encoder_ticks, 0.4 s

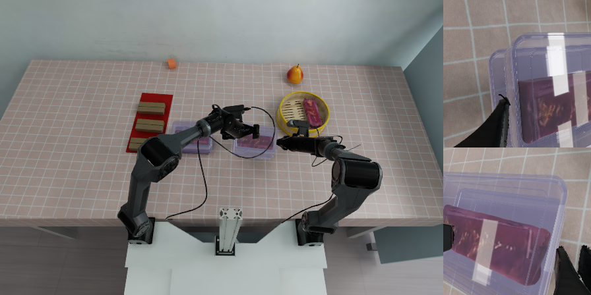R joints -7 94 -37 76 31 -74, 334 -222 63, 47 46 -75, 16 -88 -44, 14. L joints -44 117 -90 -13 40 -28, 346 -76 93, 23 -43 -87, -18 -90 40, 97. Camera -183 18 999, 46 0 -89, 1 -100 1
1972,3116,1626,2914,2403,1204,14,1553,3383,1019,1896,2501,1731,97

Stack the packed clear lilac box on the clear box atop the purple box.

1995,3072,1605,2846,2440,1306,14,1533,3368,974,1886,2530,1711,97
